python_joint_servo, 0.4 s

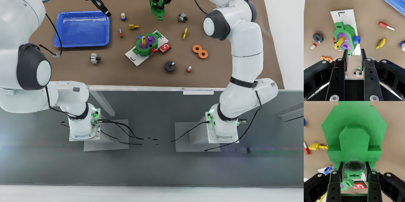R joints 19 47 7 -58 16 94 9, 609 -31 100, -33 24 -91, 19 -93 -31, 41. L joints -3 -23 -9 -131 -32 106 -123, 413 230 258, -6 -46 -88, 80 50 -32, 25. Camera -281 14 1001, 31 -1 -95, 1 -100 1
right.servo_j([0.334, 0.819, 0.124, -1.017, 0.275, 1.636, 0.157])
right.gripper.move(0.041)
left.servo_j([-0.061, -0.409, -0.165, -2.288, -0.566, 1.849, -2.151])
left.gripper.move(0.025)

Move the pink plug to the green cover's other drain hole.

right.servo_j([0.377, 0.964, 0.074, -0.860, 0.182, 1.610, 0.155])
right.gripper.move(0.001)
left.servo_j([-0.036, -0.432, -0.161, -2.292, -0.522, 1.832, -2.189])
left.gripper.move(0.024)
